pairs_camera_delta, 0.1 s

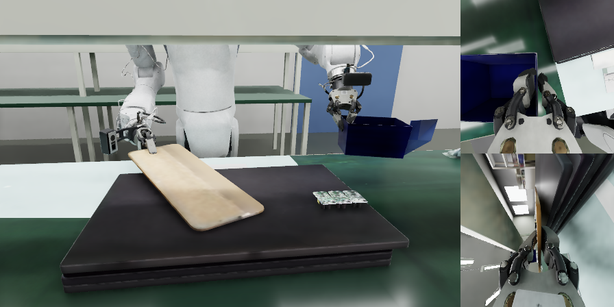R -210 1 825, 46 40 -79, -7 91 41, 5. L 321 -73 848, -7 94 -34, -99 -2 16, 3. Camera 353, 0 -95 -31

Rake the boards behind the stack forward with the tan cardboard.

R: position x=+1 y=-21 z=-8 rotation rx=-1.4 ry=+0.3 rz=-1.0 grip=-5 | L: position x=+34 y=+10 z=+13 rotation rx=+0.5 ry=-3.2 rz=-1.4 grip=-3
